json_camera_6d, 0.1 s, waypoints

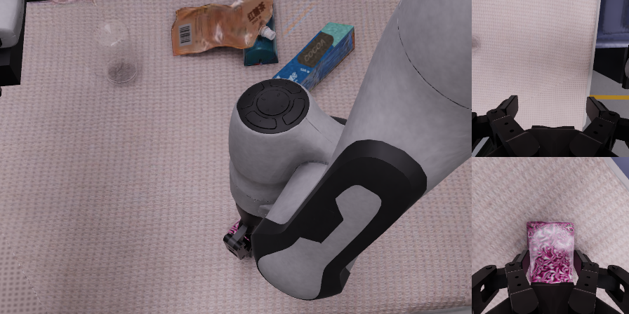R 37 110 848, 0 49 87, -66 66 -37, 56. L -247 -27 578, -1 47 88, 11 88 -46, 85. Camera 815, 0 -48 -87
{"right": {"position": [0.037, 0.110, 0.848], "rotation": [0.755, 0.570, -0.325, -0.656, 0.659, -0.367], "gripper": 0.056}, "left": {"position": [-0.247, -0.027, 0.578], "rotation": [0.994, -0.092, 0.056, 0.107, 0.880, -0.463], "gripper": 0.085}}

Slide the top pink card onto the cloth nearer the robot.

{"right": {"position": [0.037, 0.108, 0.847], "rotation": [0.751, 0.577, -0.319, -0.660, 0.657, -0.365], "gripper": 0.056}, "left": {"position": [-0.247, -0.027, 0.578], "rotation": [0.994, -0.092, 0.056, 0.107, 0.880, -0.463], "gripper": 0.085}}
